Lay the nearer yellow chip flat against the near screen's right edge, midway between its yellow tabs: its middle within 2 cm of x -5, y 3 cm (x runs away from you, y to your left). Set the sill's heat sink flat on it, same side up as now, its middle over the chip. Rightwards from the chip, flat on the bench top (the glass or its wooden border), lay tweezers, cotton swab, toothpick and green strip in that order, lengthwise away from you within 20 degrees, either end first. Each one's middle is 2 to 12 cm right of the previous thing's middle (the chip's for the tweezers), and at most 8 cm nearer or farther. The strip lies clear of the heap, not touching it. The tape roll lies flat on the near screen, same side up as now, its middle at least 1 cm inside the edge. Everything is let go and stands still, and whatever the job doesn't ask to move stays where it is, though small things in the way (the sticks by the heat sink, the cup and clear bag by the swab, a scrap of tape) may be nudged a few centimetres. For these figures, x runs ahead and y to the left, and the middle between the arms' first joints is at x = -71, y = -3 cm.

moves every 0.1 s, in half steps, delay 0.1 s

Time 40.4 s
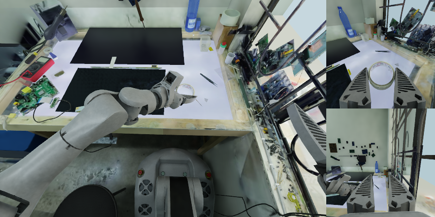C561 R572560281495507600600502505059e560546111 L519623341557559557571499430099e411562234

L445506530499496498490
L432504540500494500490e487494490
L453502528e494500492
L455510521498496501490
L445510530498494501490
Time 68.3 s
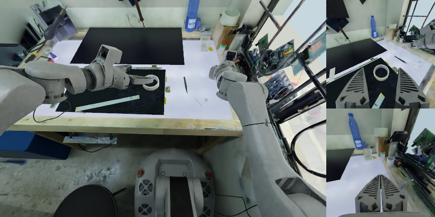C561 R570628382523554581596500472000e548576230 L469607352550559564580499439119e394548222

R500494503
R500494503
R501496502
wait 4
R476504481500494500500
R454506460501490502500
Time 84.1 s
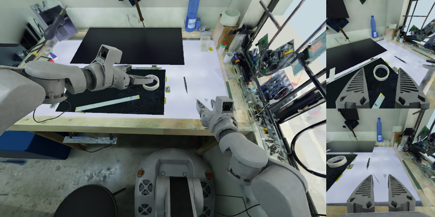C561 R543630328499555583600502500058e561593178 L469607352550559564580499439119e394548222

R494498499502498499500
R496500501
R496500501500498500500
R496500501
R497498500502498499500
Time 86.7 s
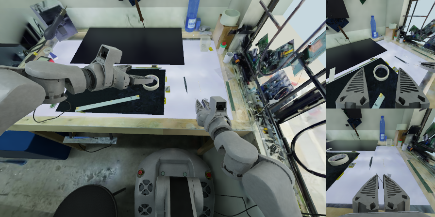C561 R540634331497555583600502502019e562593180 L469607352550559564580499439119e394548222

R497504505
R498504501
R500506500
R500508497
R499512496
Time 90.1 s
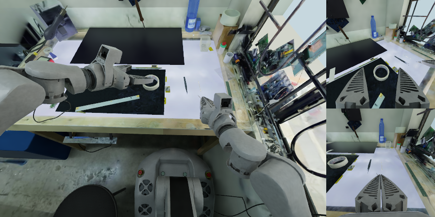C561 R545630333501555584600501498000e561593183 L469607352550559564580499439119e394548222

R522496536501520502500
R523494538501520502500
R544500550500530500500
R525496536501520502500
R519494536501518502500
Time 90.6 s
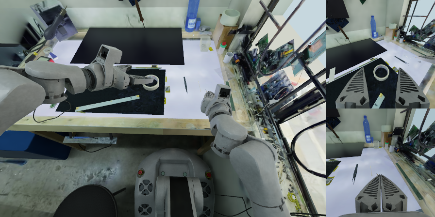C561 R553631343518555582597502477000e550590193 L469607352550559564580499439119e394548222

R535498539500522500500
R525494539503520500500
R520496533503518500500
R519500526501516502500
R516498523500512500500
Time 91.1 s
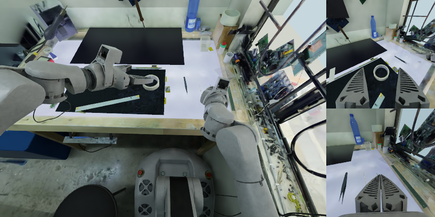C561 R560632350531555577592502461000e543587201 L469607352550559564580499439119e394548222

R512498518502510499500
R509498514502508499500
R505502509
R502504506
R504506505
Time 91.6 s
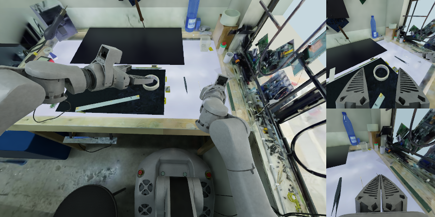C561 R561633353535555575590502456000e541585206 L469607352550559564580499439119e394548222

R503508503e511504501
R504508502e513506500
R503506503
R500502503500500500516
R497498503501500502516
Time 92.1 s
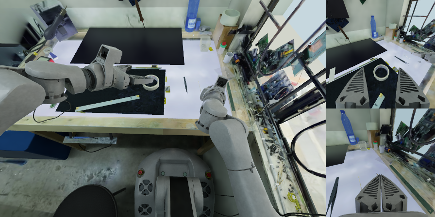C561 R562635353536555575590502456003e542585206 L469607352550559564580499439119e394548222

R496498501501500502512
hold
hold
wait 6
R494476487500500500506
R488452473500500500506
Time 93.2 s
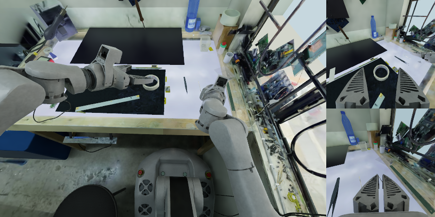C561 R562632353536555576590503456017e541585205 L469607352550559564580499439119e394548222

R481440458499500498515
R478438451499500498513
R478436448499500498519
R479436447499500498513
R492462468499500498507
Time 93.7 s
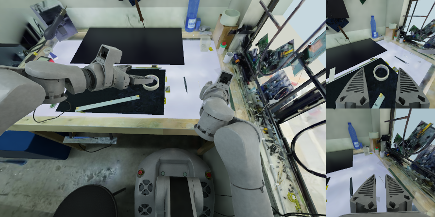C561 R555615342535554576590503456042e537585199 L469607352550559564580499439119e394548222

R503490487e484494490
R506502495e488494495
R503504497
R506504498
R507502496
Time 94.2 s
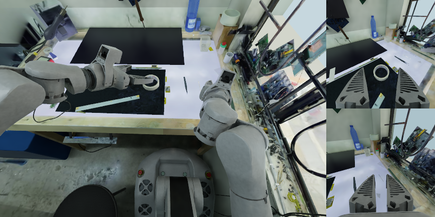C561 R555614340535555576590503456043e535584197 L469607352550559564580499439119e394548222

R506502498
R504502499
hold
hold
hold
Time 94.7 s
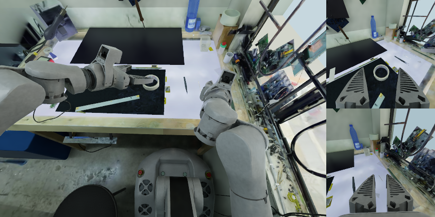C561 R555614340536555576590502456043e535584197 L469607352550559564580499439119e394548222

hold
hold
hold
hold
hold
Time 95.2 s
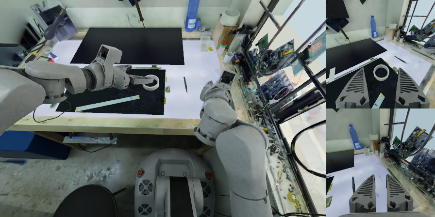C561 R556614340536555576590502456043e535584196 L469607352550559564580499439119e394548222

hold
hold
hold
hold
hold
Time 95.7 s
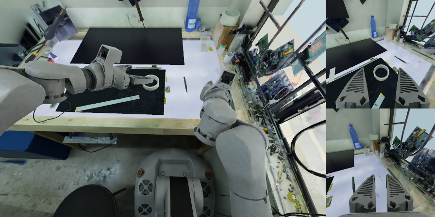C561 R555614340536555576590502456043e535584196 L469607352550559564580499439119e394548222

done
